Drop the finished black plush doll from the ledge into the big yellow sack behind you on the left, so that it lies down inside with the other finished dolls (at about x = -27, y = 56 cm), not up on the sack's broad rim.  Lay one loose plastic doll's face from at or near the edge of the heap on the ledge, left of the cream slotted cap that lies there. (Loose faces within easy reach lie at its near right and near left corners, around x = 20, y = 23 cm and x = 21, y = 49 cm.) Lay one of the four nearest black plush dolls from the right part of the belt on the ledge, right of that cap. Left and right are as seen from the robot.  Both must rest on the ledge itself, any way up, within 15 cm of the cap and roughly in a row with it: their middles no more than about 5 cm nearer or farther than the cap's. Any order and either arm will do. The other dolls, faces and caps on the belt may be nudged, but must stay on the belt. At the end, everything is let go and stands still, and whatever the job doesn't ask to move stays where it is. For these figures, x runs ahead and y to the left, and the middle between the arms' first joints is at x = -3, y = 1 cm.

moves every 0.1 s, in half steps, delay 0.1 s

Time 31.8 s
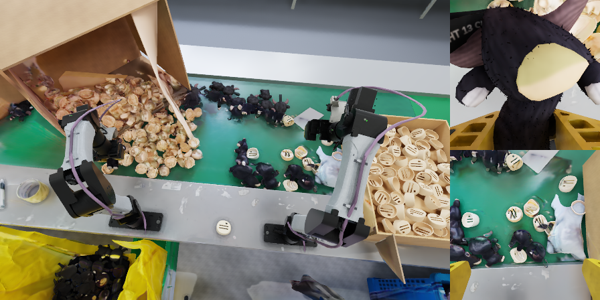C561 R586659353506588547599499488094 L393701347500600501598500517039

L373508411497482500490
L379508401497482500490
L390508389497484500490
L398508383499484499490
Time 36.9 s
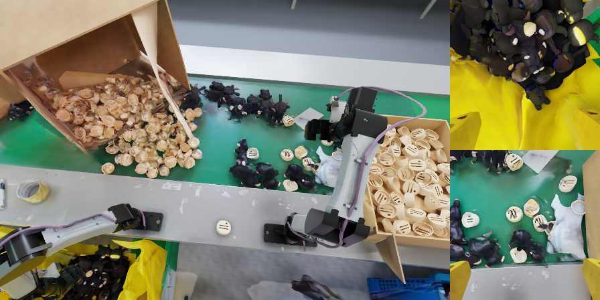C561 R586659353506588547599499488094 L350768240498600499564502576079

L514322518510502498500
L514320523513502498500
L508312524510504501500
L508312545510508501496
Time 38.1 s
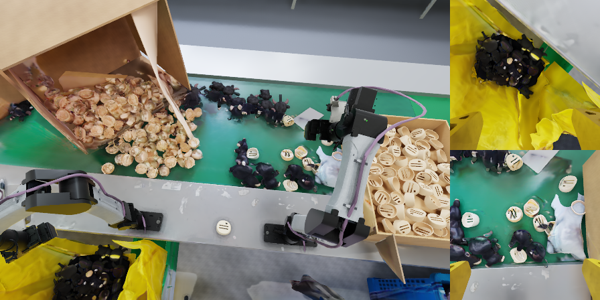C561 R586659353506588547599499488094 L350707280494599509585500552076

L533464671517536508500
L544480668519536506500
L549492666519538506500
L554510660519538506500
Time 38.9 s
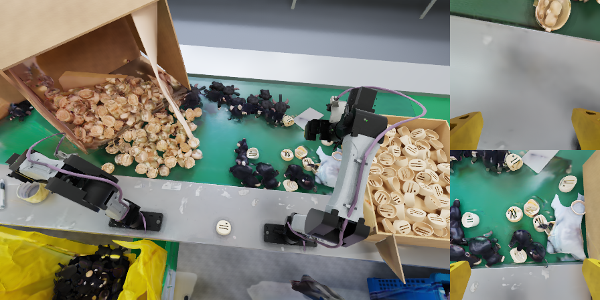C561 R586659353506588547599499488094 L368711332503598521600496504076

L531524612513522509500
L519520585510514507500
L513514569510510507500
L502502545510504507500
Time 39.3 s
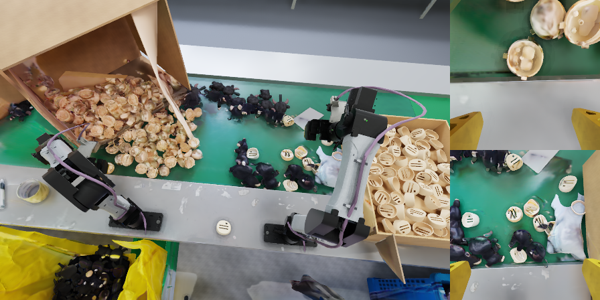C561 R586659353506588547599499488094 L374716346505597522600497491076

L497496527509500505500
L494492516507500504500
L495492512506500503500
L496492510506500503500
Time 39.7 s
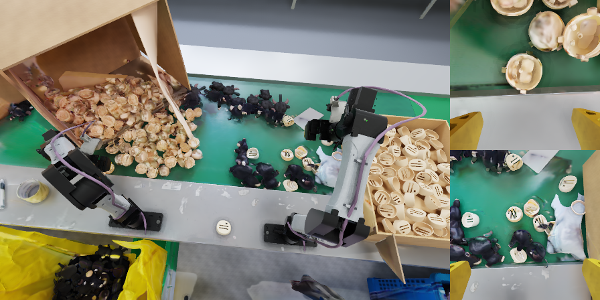C561 R586659353506588547599499488094 L374717348504597523600498491076

L496490510507500504500
L496490510507502504500
L497490506506502503500
L499490504
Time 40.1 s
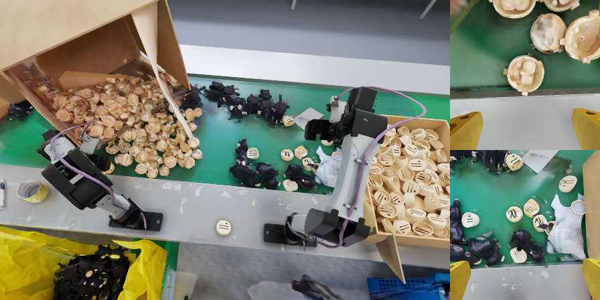C561 R586659353506588547599499488094 L374717349504597524600498492076

L500492503
L500494503
L499496501
hold
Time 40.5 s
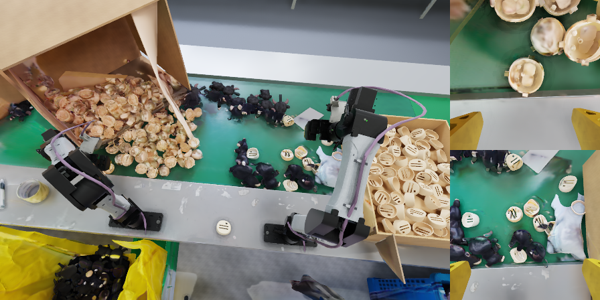C561 R586659353506588547599499488094 L374716349503597525600499491076

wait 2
L501522511487500502500
L500546521476500503500
L497574527469500504500
L488592525468494506500
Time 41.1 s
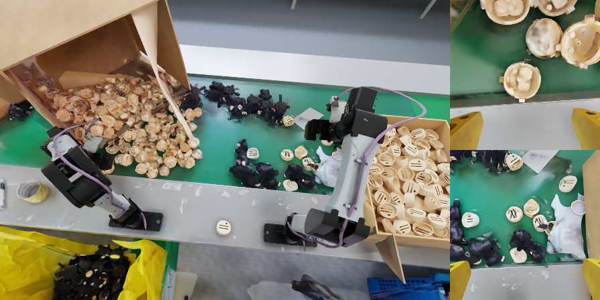C561 R586659353506588547599499488094 L375720351505598520599497488076

L482584514478492510500
L479576508488490510500
L482562502495492509500
L488558495495494506500
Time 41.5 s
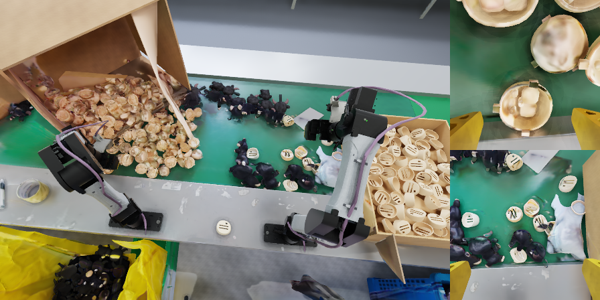C561 R586659353506588547599499488094 L374731355503599511599498488076

L494544492494494503500
L495530493494494503500
L497520492493494502500
L499518489492496500500
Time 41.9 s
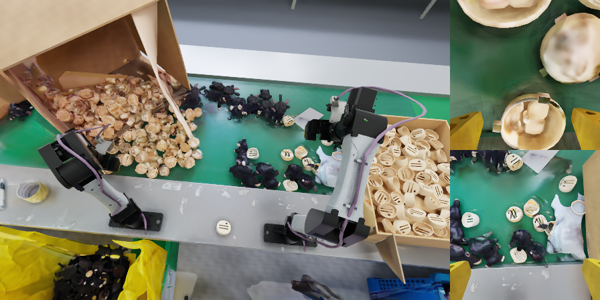C561 R586659353506588547599499488094 L373736356501599512599500489076

L502518486492496500500
L502518486492496500500
L502516486492496500460
L504510490494498500460
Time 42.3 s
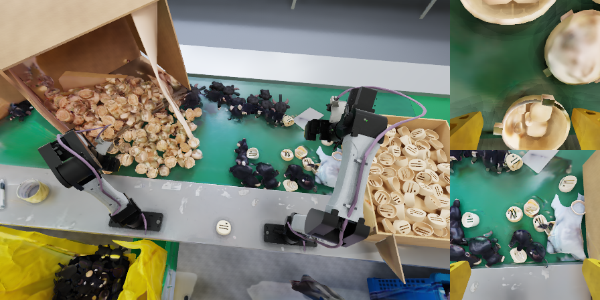C561 R586659353506588547599499488094 L373737355501599511600500490066

L503504494497500500460
L501504496497500500460
L501504496499500499460
L501504496499500499460
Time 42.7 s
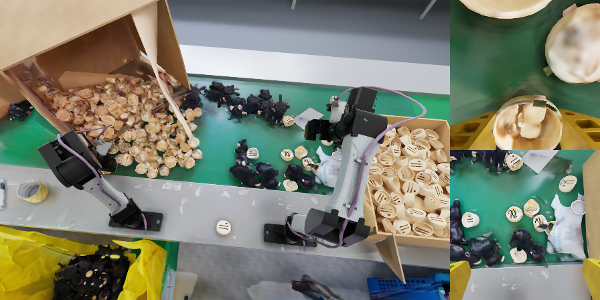C561 R586659353506588547599499488094 L373737355501600510600500491047

L501486496
L501470496
L503438497
L504408498
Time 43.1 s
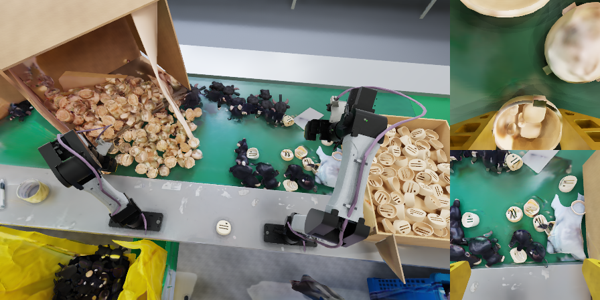C561 R586659353506588547599499488094 L374737354501600508600499491047

L509386508
L520384510
L530404509
L534422504
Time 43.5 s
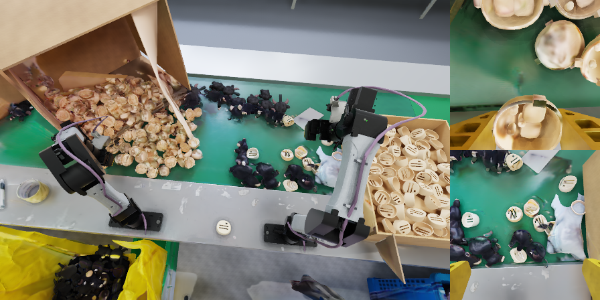C561 R586659353506588547599499488094 L375724356500600509600501490047

L521446500
L511460499
L501468501
L497470506
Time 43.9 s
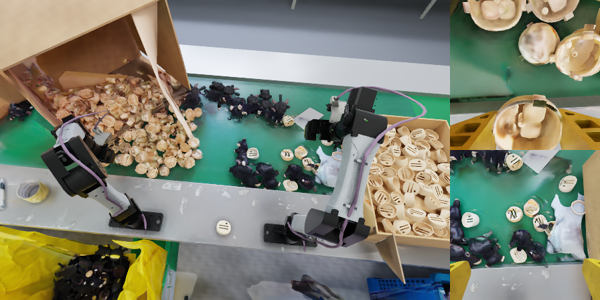C561 R586659353506588547599499488094 L379720355503600506600498491047

L496470510507500504490
L496470510507500504490
L496472510507500504490
L499482507
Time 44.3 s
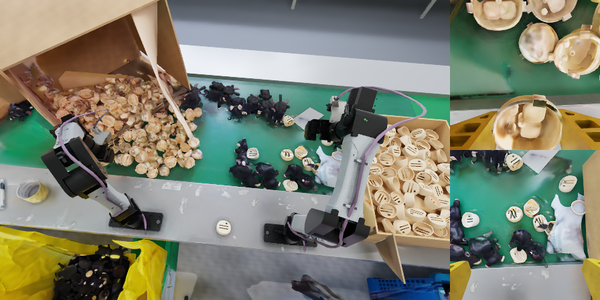C561 R586659353506588547599499488094 L378716356501600508600500491047

L500494503
hold
hold
hold
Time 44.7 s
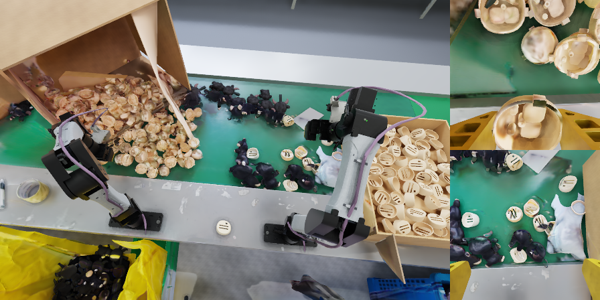C561 R586659353506588547599499488094 L378716356501600508600500491047

hold
L527500500
L555498499500504500490
L599494493500506500490
L628496481499506499490
L643498474496504499490
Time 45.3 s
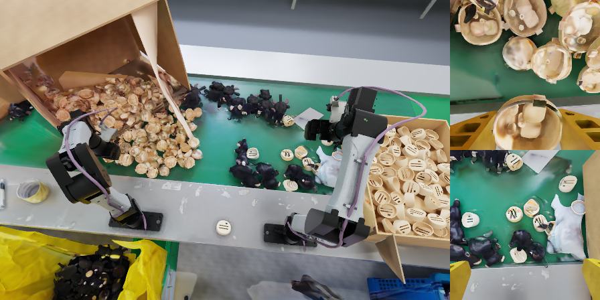C561 R586659353506588547599499488094 L388714358501599511599501485047

L647500469494500497490
L646504465493498499490
L643508462492496500490
L638510458493494502490
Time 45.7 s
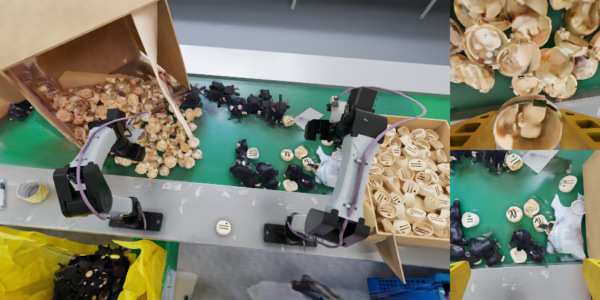C561 R586659353506588547599499488094 L415711355503599511597500474047

L634514454494492503490
L629516442494490503490
L622516432496490504490
L610516419497490506490
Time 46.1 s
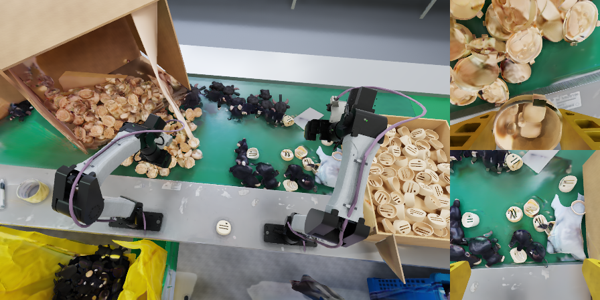C561 R586659353506588547599499488094 L445711347506599509594498465047

L602516409497490506490
L587518396499490507490
L577522389499490507490
L563526381500490508490
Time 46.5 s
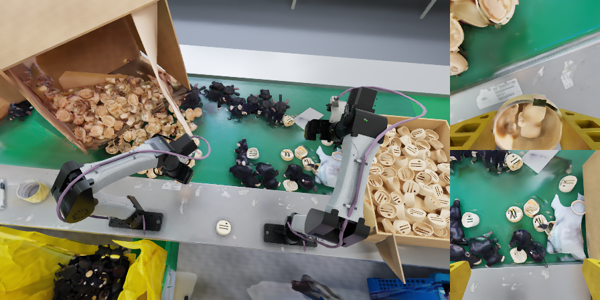C561 R586659353506588547599499488094 L462711332507599508591497459047

L552530377500490508490
L545534376503490508490
L541534378505488507490
L534548401506486505490
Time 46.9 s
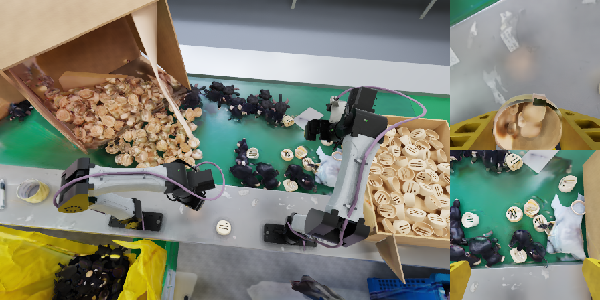C561 R586659353506588547599499488094 L474715305504600505588499452047

L532558424506486503490
L524566465507484498490
L514574491507486498490
L502568507507490498490
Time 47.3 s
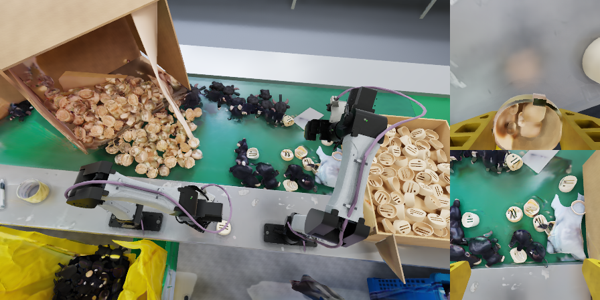C561 R586659353506588547599499488094 L478721294503600504589499454047

L501560511508494500490
L502540513507496498490
L501528511508498500490
L495520512507498501490
